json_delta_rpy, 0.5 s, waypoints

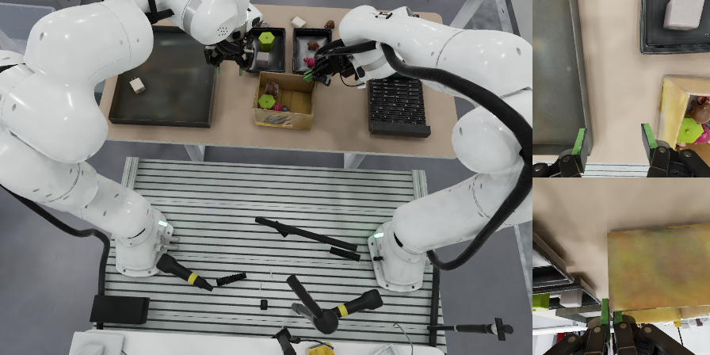R 471 -95 93, 5 64 -77, -100 8 0, 4. L 447 151 132, 0 9 -100, 3 -100 -9, 59. Camera -203 7 988, 34 1 -94, 5 -100 0

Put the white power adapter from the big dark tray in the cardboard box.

{"right": {"position": {"x": -0.1, "y": 0.2, "z": 0.0}, "rotation": {"roll": 0.0, "pitch": 0.1, "yaw": 0.1}, "grip": 0.00}, "left": {"position": {"x": 6.4, "y": 177.6, "z": -38.6}, "rotation": {"roll": -3.0, "pitch": -0.4, "yaw": 17.3}, "grip": 0.71}}
